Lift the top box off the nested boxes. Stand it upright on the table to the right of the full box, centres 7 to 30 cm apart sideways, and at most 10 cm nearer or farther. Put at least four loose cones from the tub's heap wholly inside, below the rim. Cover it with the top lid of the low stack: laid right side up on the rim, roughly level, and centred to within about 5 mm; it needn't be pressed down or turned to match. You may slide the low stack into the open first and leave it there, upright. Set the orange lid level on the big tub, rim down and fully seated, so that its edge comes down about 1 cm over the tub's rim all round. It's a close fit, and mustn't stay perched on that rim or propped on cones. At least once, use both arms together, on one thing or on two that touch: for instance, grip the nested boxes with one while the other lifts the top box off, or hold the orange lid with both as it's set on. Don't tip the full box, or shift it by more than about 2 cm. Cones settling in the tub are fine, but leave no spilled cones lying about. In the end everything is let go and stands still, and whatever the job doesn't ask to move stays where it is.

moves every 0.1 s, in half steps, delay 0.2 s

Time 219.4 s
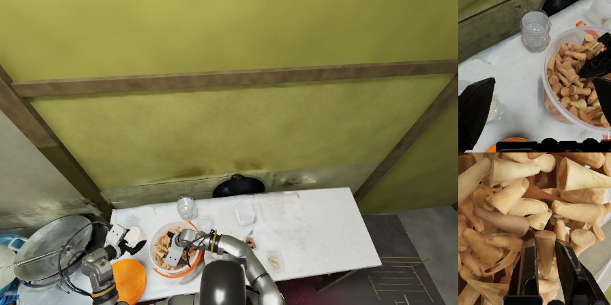C549 R443743331451586516417449521015e512702312 L417713329540558571588496453082e420704264

R528432493490506500490
R542444493484508501490
R565460500475514502490
R581468503469518502490
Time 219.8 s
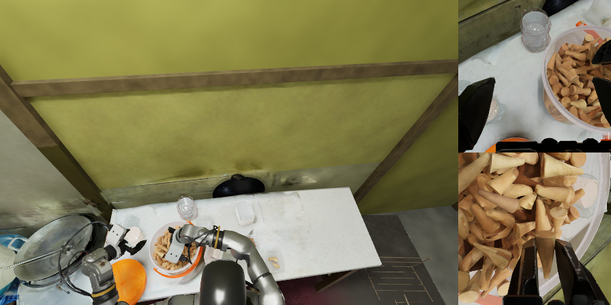C549 R447732332452586516417449523015e516697315 L417713329540558571588496453082e420704264

R603482494461524501490
R617488493457528502490
R632504488455538502490
R633516476455540502490
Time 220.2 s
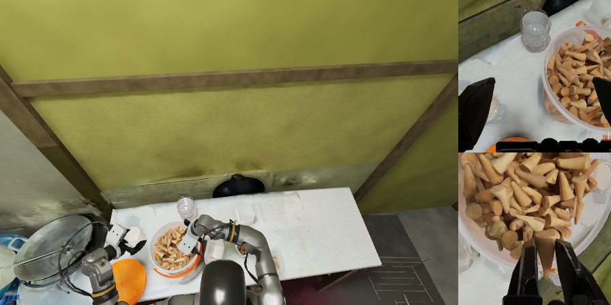C549 R464728334454588508422455543015e529698318 L417713329540558571588496453082e420704264

R633532472457544502490
R630544469459546503490
R624554466463548501490e614524442
R620558467467548502490e609516428
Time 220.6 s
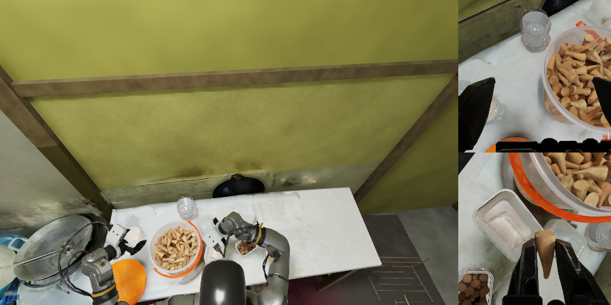C549 R489733333455589497439471574015e551704316 L417713329540558571588496453082e420704264

R614564464471546503490
R614568468471546503490
R617562475475546502490
R615560481480544500490
